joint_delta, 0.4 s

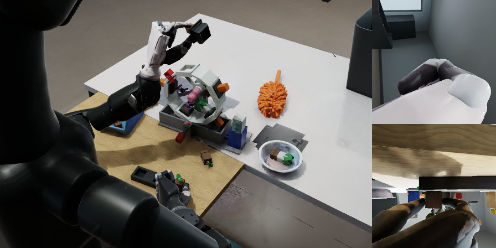R joints -25 -43 72 -31 -136 -2 15, 319 -80 37, 87 14 -47, -15 99 1, 23, tips -14 90 166, -12 130 173, -20 99 121, -39 101 117, -57 106 111. L joints -50 8 -27 9 60 4 50, 481 -18 411, 62 -71 34, -30 18 93, 18, tips 8 103 163, 7 144 175, 24 114 117, 31 107 108, 55 106 110. Camera -214 -485 834, 62 44 -65, 57 -82 -2

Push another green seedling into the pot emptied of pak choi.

R494496496481509486509477 L500500500500500500500482t500500500i500500500l500500500
